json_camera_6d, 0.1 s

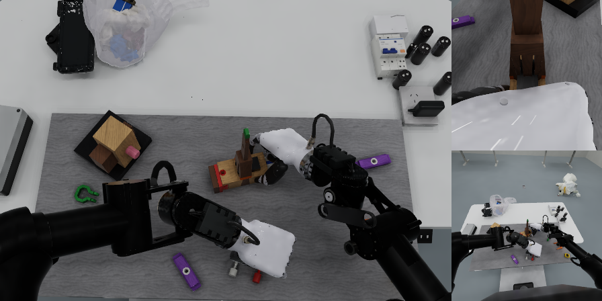R 59 35 962, -74 41 54, -23 -90 36, 50, tips -57 106 187, -62 177 204, -63 120 151, -83 124 141, -103 129 132. L 65 223 867, -9 60 79, 95 29 -11, 24, tips 37 114 188, 39 175 198, 43 127 147, 64 131 139, 85 135 132. Camera 977, 0 -36 -93
{"right": {"position": [0.059, 0.035, 0.962], "rotation": [-0.630, -0.146, -0.762, -0.231, -0.902, 0.364], "gripper": 0.050, "thumb": [-0.057, 0.106, 0.187], "index": [-0.062, 0.177, 0.204], "middle": [-0.063, 0.120, 0.151], "ring": [-0.083, 0.124, 0.141], "little": [-0.103, 0.129, 0.132]}, "left": {"position": [0.065, 0.223, 0.867], "rotation": [0.293, -0.745, 0.599, 0.952, 0.288, -0.106], "gripper": 0.024, "thumb": [0.037, 0.114, 0.188], "index": [0.039, 0.175, 0.198], "middle": [0.043, 0.127, 0.147], "ring": [0.064, 0.131, 0.139], "little": [0.085, 0.135, 0.132]}}

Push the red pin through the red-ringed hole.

{"right": {"position": [0.059, 0.035, 0.962], "rotation": [-0.630, -0.146, -0.762, -0.230, -0.903, 0.364], "gripper": 0.000, "thumb": [-0.057, 0.106, 0.187], "index": [-0.062, 0.177, 0.204], "middle": [-0.063, 0.120, 0.151], "ring": [-0.083, 0.124, 0.141], "little": [-0.103, 0.129, 0.132]}, "left": {"position": [0.066, 0.229, 0.874], "rotation": [0.296, -0.747, 0.596, 0.951, 0.291, -0.108], "gripper": 0.023, "thumb": [0.037, 0.114, 0.188], "index": [0.039, 0.175, 0.198], "middle": [0.043, 0.127, 0.147], "ring": [0.064, 0.131, 0.139], "little": [0.085, 0.135, 0.132]}}
